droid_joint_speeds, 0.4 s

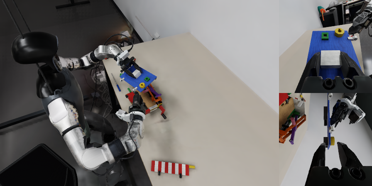R joints -22 -70 19 5 -51 -49 -31, 303 -122 218, 45 89 4, -35 13 93, 22. L joints -51 37 -18 -11 -28 43 -47, 343 -9 232, 38 -88 -29, -91 -30 -29, 34. Camera 117 -545 792, 26 58 -77, 92 -40 0

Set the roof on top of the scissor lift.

[-0.07, 0.12, 0.05, -0.11, 0.03, 0.15, 0.22, 0.74, 0.00, 0.00, 0.00, 0.00, 0.00, 0.00, 0.00, 1.00]
